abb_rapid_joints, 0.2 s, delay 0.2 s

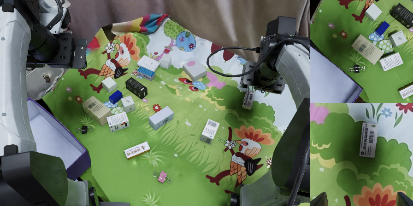R joints -10 86 71 -50 4 2, 349 -271 173, 40 -15 -90, -25 -97 5, 61. L joints 14 78 98 -83 5 12, 279 249 312, 45 2 -89, 1 -100 -1, 98. Camera -118 17 698, 60 2 -80, 4 -100 0
T_ROB_R: MoveAbsJ [-10.5,86.1,71.2,-50.0,3.9,2.3], vmax, fine, tool0;
T_ROB_R: g_MoveTo 60.9;
T_ROB_L: MoveAbsJ [14.0,78.1,97.7,-83.2,5.3,12.1], vmax, fine, tool0;
T_ROB_L: g_MoveTo 98.2;

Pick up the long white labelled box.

T_ROB_R: MoveAbsJ [-9.7,92.5,67.7,-41.7,8.0,8.0], vmax, fine, tool0;
T_ROB_R: g_MoveTo 56.1;
